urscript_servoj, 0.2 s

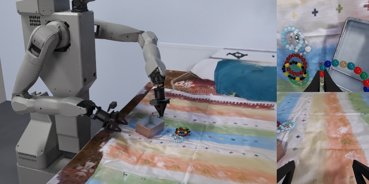R joints 30 -4 -3 125 -5 -26 1, 451 -242 129, 93 2 -36, 2 -100 -1, 89. L joints 78 28 -102 -89 27 48 38, 600 -28 128, 17 -19 -97, -98 6 -19, 6. Camera 1062 -1649 880, -33 88 -34, 94 35 0
servoj([0.5283, -0.0672, -0.0495, 2.1808, -0.0818, -0.4544, 0.0200]) # right
rq_move(2) # right
servoj([1.3565, 0.4946, -1.7780, -1.5580, 0.4734, 0.8445, 0.6653]) # left
rq_move(238) # left

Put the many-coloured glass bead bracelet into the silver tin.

servoj([1.3387, 0.5088, -1.7819, -1.5997, 0.4107, 0.8436, 0.6865]) # left
rq_move(255) # left
